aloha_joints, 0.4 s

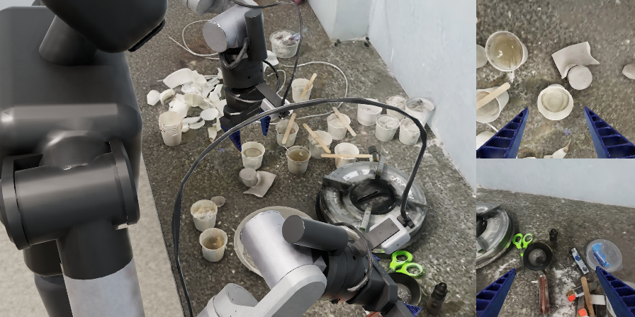R joints -9 -25 -18 -135 -35 85 -91, 437 -294 180, 79 13 -60, 18 -98 1, 103. L joints -68 76 -72 -114 83 61 99, 356 202 81, 11 -22 -97, -91 -42 -1, 75. Camera 43 -738 979, 20 69 -70, 96 -28 0
[-1.191, 1.331, -1.252, -1.984, 1.453, 1.059, 1.722, 0.73, -0.165, -0.433, -0.315, -2.351, -0.609, 1.490, -1.581, 1.00]

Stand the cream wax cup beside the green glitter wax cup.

[-1.174, 1.322, -1.262, -1.968, 1.437, 1.041, 1.729, 0.74, -0.165, -0.433, -0.315, -2.351, -0.609, 1.490, -1.581, 1.00]
